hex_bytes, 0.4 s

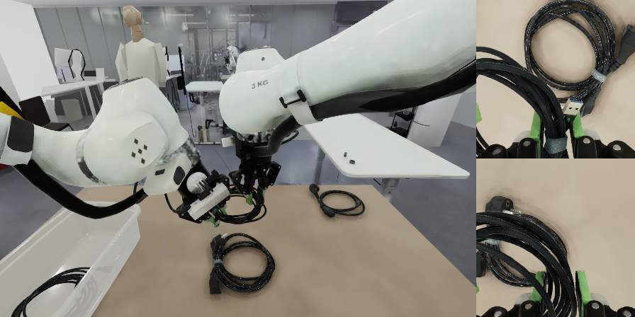R 45 343 479, 1 100 0, 89 -1 46, 26. L -47 359 424, 40 91 13, -76 41 -51, 22. Camera 507, 0 43 90, 100 0 0

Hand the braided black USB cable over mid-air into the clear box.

7F47FC7ED8097E97FF7E87EA7FB8008067F47EFFEB
